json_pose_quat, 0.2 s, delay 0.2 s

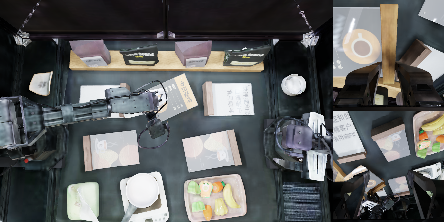R -5 -295 282, 0 41 -91, -98 16 8, 62. L 144 82 93, 14 13 -98, -44 90 5, 22. Camera 3 -1 865, 14 0 -99, 1 -100 0
{"right": {"position": [-0.005, -0.295, 0.282], "rotation": [0.135, -0.626, 0.750, 0.164], "gripper": 0.062}, "left": {"position": [0.144, 0.082, 0.093], "rotation": [0.083, -0.221, 0.971, 0.047], "gripper": 0.022}}

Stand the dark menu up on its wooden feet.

{"left": {"position": [0.115, 0.070, 0.104], "rotation": [0.233, -0.362, 0.900, -0.066], "gripper": 0.000}}
